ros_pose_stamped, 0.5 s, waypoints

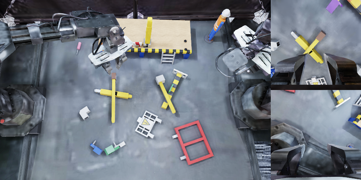R 93 -326 211, 1 1 -100, 88 47 1, 47. L 123 90 121, -14 9 -99, 59 -79 -16, 31. Camera -177 20 787, 31 -1 -95, -3 -100 0
right_pose: {position: {x: 0.0930, y: -0.3261, z: 0.2115}, orientation: {x: 0.514, y: 0.858, z: 0.004, w: 0.002}}
right_gripper: {position: 0.0473}
left_pose: {position: {x: 0.1231, y: 0.0902, z: 0.1210}, orientation: {x: -0.945, y: -0.315, z: 0.051, w: 0.066}}
left_gripper: {position: 0.0307}

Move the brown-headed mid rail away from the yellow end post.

right_pose: {position: {x: 0.0930, y: -0.3260, z: 0.2115}, orientation: {x: 0.515, y: 0.857, z: 0.005, w: 0.002}}
right_gripper: {position: 0.0476}
left_pose: {position: {x: 0.0411, y: 0.0985, z: 0.0846}, orientation: {x: -0.991, y: -0.017, z: 0.132, w: -0.004}}
left_gripper: {position: 0.0317}
